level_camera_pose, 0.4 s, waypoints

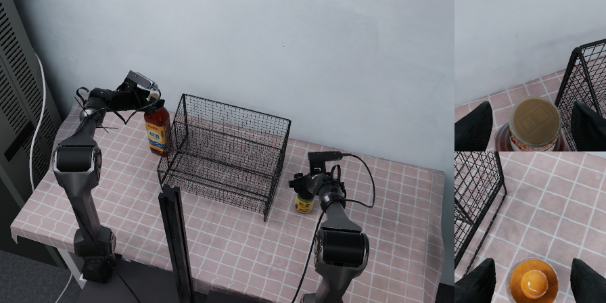R 246 1081 783, -3 77 64, 100 -1 5, 57. L -226 974 1019, 55 54 64, 77 -1 -64, 57. Camera 1223, 0 77 64, 100 0 0
R562770446497577564600499505057 L444743505555554564577499436057

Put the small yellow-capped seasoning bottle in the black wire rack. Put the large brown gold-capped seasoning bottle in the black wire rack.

R562771446498576565600500504055 L444743505554554564577500436054
